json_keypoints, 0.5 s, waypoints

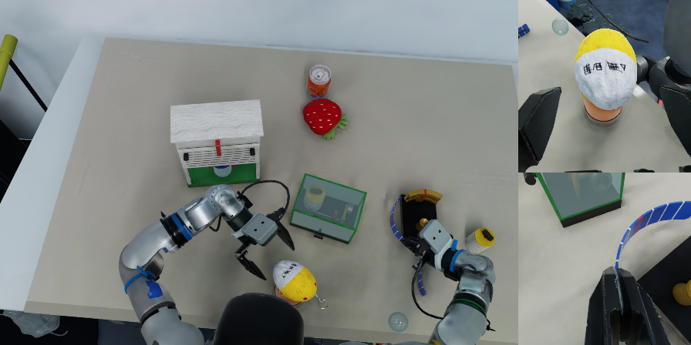R 298 -307 63, 50 61 -61, 78 -63 1, 2. L 208 -12 155, -54 -68 -49, -78 62 1, 81. Camera -34 12 1058, 44 3 -90, 7 -100 1
{"right": {"points": [238.6, -380.2, 136.7, 289.8, -299.8, 63.1, 307.0, -313.5, 63.3]}, "left": {"points": [273.0, 69.8, 214.0, 168.1, 19.8, 155.4, 247.3, -43.0, 154.2]}}

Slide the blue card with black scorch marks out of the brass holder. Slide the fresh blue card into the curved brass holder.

{"right": {"points": [238.8, -387.7, 134.2, 291.3, -308.6, 60.1, 306.7, -321.4, 60.1]}, "left": {"points": [273.2, 70.0, 213.6, 168.1, 20.0, 154.9, 248.0, -43.0, 153.6]}}
